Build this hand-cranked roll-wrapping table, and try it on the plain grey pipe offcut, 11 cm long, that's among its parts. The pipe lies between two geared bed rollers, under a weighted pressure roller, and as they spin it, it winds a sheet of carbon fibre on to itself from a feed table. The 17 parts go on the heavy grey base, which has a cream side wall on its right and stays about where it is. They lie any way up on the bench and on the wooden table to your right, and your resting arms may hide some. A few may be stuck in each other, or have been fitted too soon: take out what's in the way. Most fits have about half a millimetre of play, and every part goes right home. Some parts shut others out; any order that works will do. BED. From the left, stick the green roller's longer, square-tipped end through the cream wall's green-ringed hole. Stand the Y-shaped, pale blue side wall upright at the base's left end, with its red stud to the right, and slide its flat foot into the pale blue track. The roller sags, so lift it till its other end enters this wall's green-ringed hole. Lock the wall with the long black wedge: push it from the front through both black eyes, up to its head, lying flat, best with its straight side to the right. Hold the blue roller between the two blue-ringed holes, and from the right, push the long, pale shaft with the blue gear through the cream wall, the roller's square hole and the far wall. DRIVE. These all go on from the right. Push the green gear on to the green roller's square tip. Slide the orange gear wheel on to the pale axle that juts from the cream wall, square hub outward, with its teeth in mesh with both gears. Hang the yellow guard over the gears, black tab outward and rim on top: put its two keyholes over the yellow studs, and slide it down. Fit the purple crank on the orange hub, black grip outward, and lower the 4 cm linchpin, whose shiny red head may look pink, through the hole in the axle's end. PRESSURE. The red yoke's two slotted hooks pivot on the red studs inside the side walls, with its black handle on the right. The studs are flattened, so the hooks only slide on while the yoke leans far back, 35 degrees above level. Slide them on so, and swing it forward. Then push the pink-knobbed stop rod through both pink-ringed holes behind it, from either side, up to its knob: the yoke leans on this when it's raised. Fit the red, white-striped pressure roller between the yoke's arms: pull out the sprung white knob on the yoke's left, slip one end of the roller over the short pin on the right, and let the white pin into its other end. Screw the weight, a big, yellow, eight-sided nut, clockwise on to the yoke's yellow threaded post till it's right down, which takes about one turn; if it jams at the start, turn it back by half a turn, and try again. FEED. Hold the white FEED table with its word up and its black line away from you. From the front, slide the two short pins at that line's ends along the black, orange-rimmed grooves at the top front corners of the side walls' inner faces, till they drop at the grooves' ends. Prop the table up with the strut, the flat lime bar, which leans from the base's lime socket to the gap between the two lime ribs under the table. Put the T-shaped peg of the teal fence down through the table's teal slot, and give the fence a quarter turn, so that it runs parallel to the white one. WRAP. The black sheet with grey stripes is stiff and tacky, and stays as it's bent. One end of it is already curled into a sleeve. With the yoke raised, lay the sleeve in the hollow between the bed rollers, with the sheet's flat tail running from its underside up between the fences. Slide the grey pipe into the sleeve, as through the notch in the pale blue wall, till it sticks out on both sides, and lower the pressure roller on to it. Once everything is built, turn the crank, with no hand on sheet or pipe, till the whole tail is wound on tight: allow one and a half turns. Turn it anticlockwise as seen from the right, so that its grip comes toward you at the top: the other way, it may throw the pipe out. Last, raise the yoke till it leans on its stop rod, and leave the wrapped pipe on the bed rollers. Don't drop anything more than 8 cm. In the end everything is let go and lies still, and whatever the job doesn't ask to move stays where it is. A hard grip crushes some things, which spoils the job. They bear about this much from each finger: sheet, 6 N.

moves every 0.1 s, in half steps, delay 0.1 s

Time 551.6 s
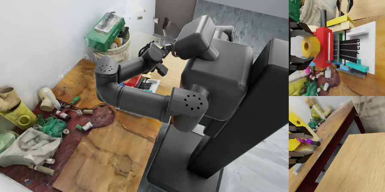C554 R508736471433559455573562472033e617670472 L489692428451585519464500407052e470625349

L500514498
L500514496
L500514496
L502514496
L502512496
L502512496
L502514496
L502514496
L502512496
L502512496
L502514496
L502514496
L502512496
L499508494
L499504494
L498504496
